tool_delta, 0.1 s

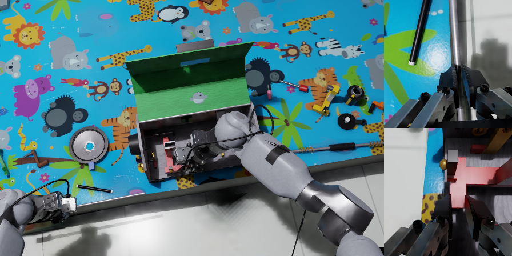R -41 1321 365, -49 87 -9, -18 0 98, 18. L -375 1337 242, 22 96 19, 20 14 -97, 8. Camera 1605, 0 93 36, 100 0 0

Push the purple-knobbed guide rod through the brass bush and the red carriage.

R500500500500500500482 L491471497501500501492
